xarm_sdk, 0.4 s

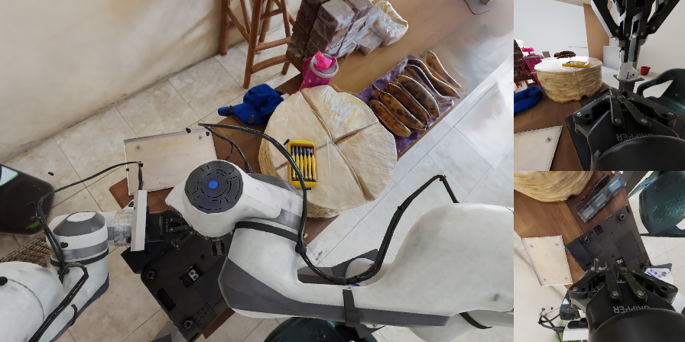R 298 82 285, -2 1 -100, -99 14 2, 12. L 334 100 206, -21 -96 -17, -97 22 -5, 0. Camera 224 100 914, 28 -25 -93, -32 -93 15
right.set_servo_cartesian([297.6, 81.5, 284.7, 178.6, 0.2, -98.1])
right.set_gripper_position(119)
left.set_servo_cartesian([334.1, 99.8, 205.8, -164.8, -80.0, -117.9])
left.set_gripper_position(5)

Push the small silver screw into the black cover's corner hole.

right.set_servo_cartesian([321.6, 93.0, 269.9, 180.0, -0.1, -97.6])
right.set_gripper_position(114)
left.set_servo_cartesian([326.5, 97.9, 214.5, -149.6, -88.8, -128.7])
left.set_gripper_position(0)
